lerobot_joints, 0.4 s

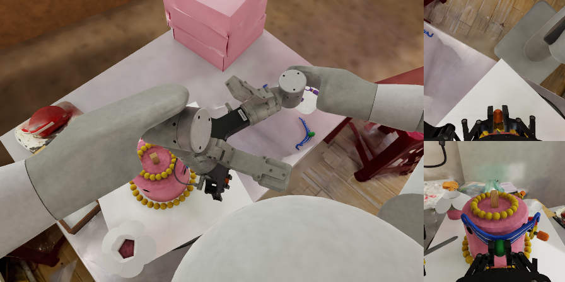R joints 71 67 -92 -104 70 -11 49, 362 -51 299, 1 98 -18, 100 -1 0, 16. L joints -117 19 100 -108 -52 33 -62, 249 -69 314, -15 -27 -95, -71 70 -9, 13. Camera 108 37 897, 37 -19 -91, -47 -89 0
{"right_j1.pos": 70.9, "right_j2.pos": 66.7, "right_j3.pos": -91.6, "right_j4.pos": -104.1, "right_j5.pos": 70.3, "right_j6.pos": -10.5, "right_j7.pos": 48.8, "right_grip.pos": 22, "left_j1.pos": -117.1, "left_j2.pos": 18.7, "left_j3.pos": 100.0, "left_j4.pos": -108.0, "left_j5.pos": -52.0, "left_j6.pos": 32.8, "left_j7.pos": -61.6, "left_grip.pos": 18}

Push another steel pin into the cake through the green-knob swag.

{"right_j1.pos": 69.1, "right_j2.pos": 64.9, "right_j3.pos": -92.6, "right_j4.pos": -103.4, "right_j5.pos": 68.9, "right_j6.pos": -12.2, "right_j7.pos": 47.0, "right_grip.pos": 0, "left_j1.pos": -118.0, "left_j2.pos": 18.5, "left_j3.pos": 100.9, "left_j4.pos": -107.9, "left_j5.pos": -53.2, "left_j6.pos": 32.0, "left_j7.pos": -61.0, "left_grip.pos": 0}
